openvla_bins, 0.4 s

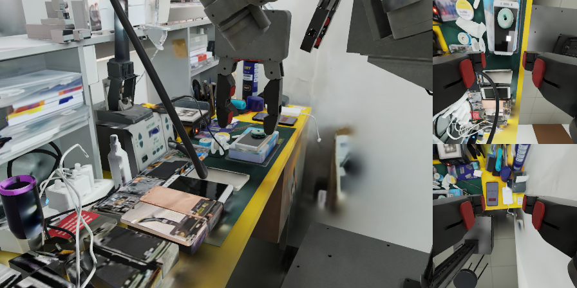R 338 -353 1250, -29 82 49, 45 -33 83, 106. L 83 -53 933, -1 93 37, 90 17 -41, 106. Camera 438, 0 -92 -39

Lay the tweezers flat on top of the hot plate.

128 128 128 128 128 128 255 126 138 89 130 125 122 254
